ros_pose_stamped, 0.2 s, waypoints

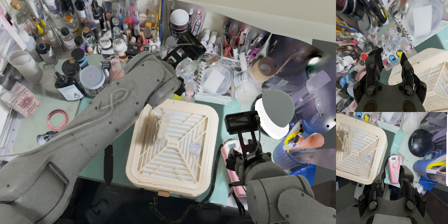R 401 -143 151, 51 16 -84, 30 -95 0, 37. L 589 40 87, 41 -16 -90, -61 -78 -15, 46. Camera 197 3 1027, 30 4 -95, 14 -99 0
right_pose: {position: {x: 0.4011, y: -0.1427, z: 0.1510}, orientation: {x: -0.949, y: -0.147, z: -0.277, w: 0.042}}
right_gripper: {position: 0.0367}
left_pose: {position: {x: 0.5890, y: 0.0404, z: 0.0865}, orientation: {x: 0.915, y: -0.333, z: 0.228, w: 0.003}}
left_gripper: {position: 0.0459}

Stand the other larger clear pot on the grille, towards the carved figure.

right_pose: {position: {x: 0.3997, y: -0.1501, z: 0.1527}, orientation: {x: -0.948, y: -0.143, z: -0.281, w: 0.041}}
right_gripper: {position: 0.0373}
left_pose: {position: {x: 0.5889, y: 0.0404, z: 0.0866}, orientation: {x: 0.915, y: -0.333, z: 0.228, w: 0.003}}
left_gripper: {position: 0.0458}
